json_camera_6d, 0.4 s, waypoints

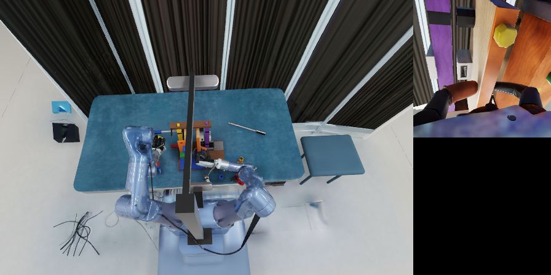R -43 55 1250, -29 -93 24, -96 29 -1, 17, tips 4 104 103, -8 122 133, -13 79 74, -29 85 66, -47 88 59. L -294 -35 1192, -26 -97 4, -10 7 99, 18, tips -4 106 104, 14 126 134, 23 76 91, 36 82 75, 55 87 71. Camera 1265, -1 -48 -88
{"right": {"position": [-0.043, 0.055, 1.250], "rotation": [0.066, 0.235, 0.970, -0.956, 0.293, -0.006], "gripper": 0.017, "thumb": [0.004, 0.104, 0.103], "index": [-0.008, 0.122, 0.133], "middle": [-0.013, 0.079, 0.074], "ring": [-0.029, 0.085, 0.066], "little": [-0.047, 0.088, 0.059]}, "left": {"position": [-0.294, -0.035, 1.192], "rotation": [0.960, -0.253, 0.117, -0.102, 0.069, 0.992], "gripper": 0.018, "thumb": [-0.004, 0.106, 0.104], "index": [0.014, 0.126, 0.134], "middle": [0.023, 0.076, 0.091], "ring": [0.036, 0.082, 0.075], "little": [0.055, 0.087, 0.071]}}

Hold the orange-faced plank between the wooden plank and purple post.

{"right": {"position": [-0.043, 0.058, 1.254], "rotation": [0.069, 0.235, 0.970, -0.956, 0.294, -0.003], "gripper": 0.000, "thumb": [0.004, 0.104, 0.103], "index": [-0.008, 0.121, 0.133], "middle": [-0.013, 0.079, 0.074], "ring": [-0.029, 0.085, 0.066], "little": [-0.047, 0.088, 0.059]}, "left": {"position": [-0.290, -0.036, 1.192], "rotation": [0.962, -0.248, 0.112, -0.099, 0.065, 0.993], "gripper": 0.000, "thumb": [-0.004, 0.105, 0.105], "index": [0.014, 0.126, 0.134], "middle": [0.023, 0.076, 0.091], "ring": [0.036, 0.082, 0.076], "little": [0.055, 0.087, 0.071]}}
